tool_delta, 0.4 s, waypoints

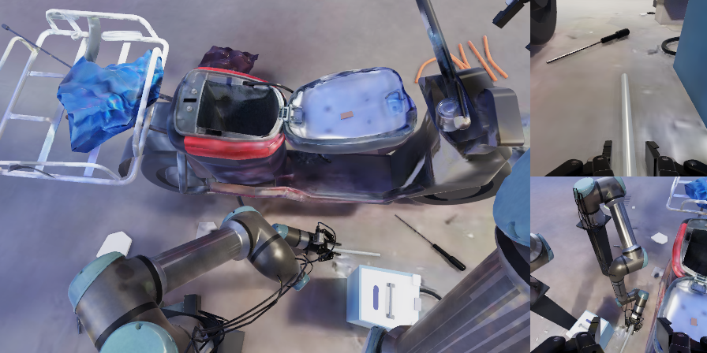R 339 361 392, -52 81 -27, -34 10 94, 62. L 186 1380 306, 82 56 -11, -13 0 -99, 38. Camera 1397, -8 90 43, 100 9 0

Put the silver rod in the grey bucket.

R500500500500500500501 L500501501500500499462
